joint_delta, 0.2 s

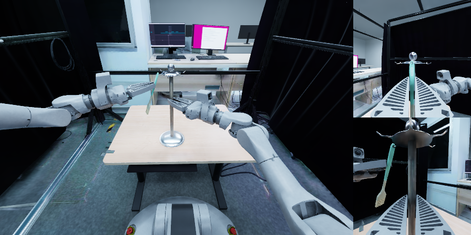R joints -55 -16 -13 -101 20 -21 35, 520 50 253, 62 79 0, 79 -62 0, 18. L joints -21 64 126 -78 -106 -38 -59, 487 137 343, 39 -91 12, -92 -40 -1, 11. Base. Camera -121 26 568, 84 0 -54, 0 -100 0

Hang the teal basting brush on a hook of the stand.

R500500500500500500500482 L513493496505492488497489 B500500500
